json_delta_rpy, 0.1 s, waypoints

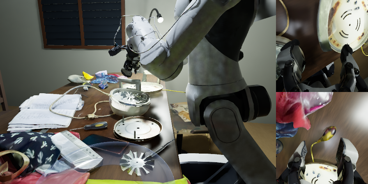R 434 -533 99, 38 -21 -90, -85 -47 -24, 64. L 353 -110 176, 25 -43 -87, -32 -88 34, 76. Camera 159 824 334, 15 -95 -28, -99 -16 0

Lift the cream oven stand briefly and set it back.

{"right": {"position": {"x": 0.3, "y": -0.3, "z": 0.2}}, "left": {"position": {"x": -0.3, "y": 0.3, "z": -0.3}, "rotation": {"roll": 0.0, "pitch": -0.5, "yaw": 0.3}, "grip": 0.62}}
